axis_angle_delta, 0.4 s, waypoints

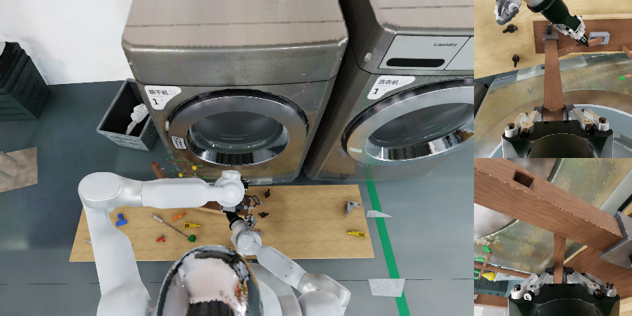R 513 57 215, 83 45 -35, -10 -49 -87, 14. L 496 -41 442, 49 -12 -86, 22 98 -1, 30. Camera 41 -41 1491, 47 1 -88, -3 -100 -2

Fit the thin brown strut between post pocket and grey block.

right position: 0.2 -0.8 -0.4; rotation: -0.99 0.11 -0.06 3.4; gripper: 0.0
left position: 0.0 0.2 -0.2; rotation: 0.53 0.84 0.14 0.3; gripper: 0.0
